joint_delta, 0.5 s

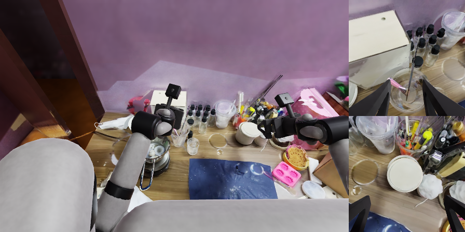R joints 19 38 22 -136 24 64 -20, 497 -307 189, 68 16 -72, 25 -97 2, 88. L joints 10 16 -19 -135 6 62 -3, 536 52 217, 74 -34 -58, -42 -91 0, 39. Torso joints 699. Base. Camera 63 59 686, 70 0 -71, -1 -100 -1

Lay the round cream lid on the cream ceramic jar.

done
